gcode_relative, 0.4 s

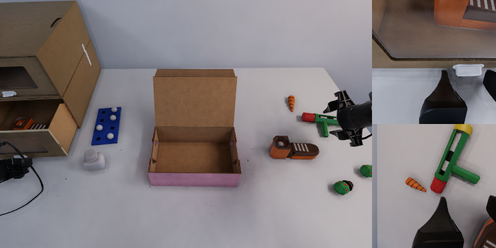R 432 -389 89, 57 -6 -82, -81 -20 -55, 54. L 353 526 18, 73 2 -68, 3 -100 0, 51. Camera 10 31 575, 65 1 -76, -1 -100 -1

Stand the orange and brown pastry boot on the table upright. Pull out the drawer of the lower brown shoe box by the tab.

T1 G91 G1 X16.7 Y-27.2 Z-4.1 A4.5 B6.3 C-6.7 S54.4
T2 G91 G1 X0.0 Y0.0 Z0.0 A0.0 B0.0 C0.0 S51.7
